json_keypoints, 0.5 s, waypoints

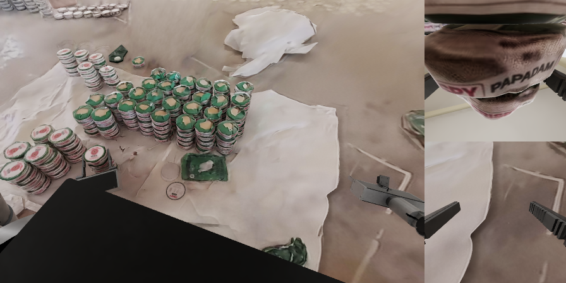R 657 -386 162, 75 1 -67, 2 -100 1, 92. L 429 657 143, 76 61 21, -63 78 0, 92. Base. Head 20 52. Camera 142 23 848, 58 22 -79, 34 -94 -1
{"right": {"points": [567.6, -386.8, 242.2, 655.9, -329.7, 161.6, 658.4, -441.7, 163.0]}, "left": {"points": [337.6, 583.1, 117.8, 393.9, 700.3, 143.1, 464.2, 613.1, 142.7]}, "base": [0.0, 0.0, 0.000], "head": [0.349, 0.908]}

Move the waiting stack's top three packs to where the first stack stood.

{"right": {"points": [567.7, -386.7, 242.3, 656.0, -329.8, 161.6, 658.3, -441.8, 163.0]}, "left": {"points": [284.2, 538.2, 134.2, 339.6, 653.9, 167.1, 411.5, 569.1, 153.7]}, "base": [0.0, 0.0, -0.001], "head": [0.346, 0.906]}
